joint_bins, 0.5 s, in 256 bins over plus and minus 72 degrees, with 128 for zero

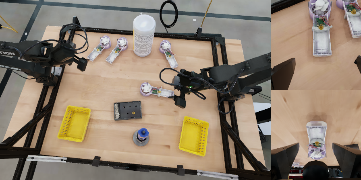R joints 8 74 31 -14 9 15, -16 -165 62, 8 55 -83, -99 15 0, 67. L joints 10 38 21 -40 -33 -40, 119 301 98, 61 -34 -71, -49 -87 0, 79. Camera -317 -8 790, 37 2 -93, 9 -100 1

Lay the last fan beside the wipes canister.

127 131 128 132 127 127 218 128 128 128 128 128 128 255
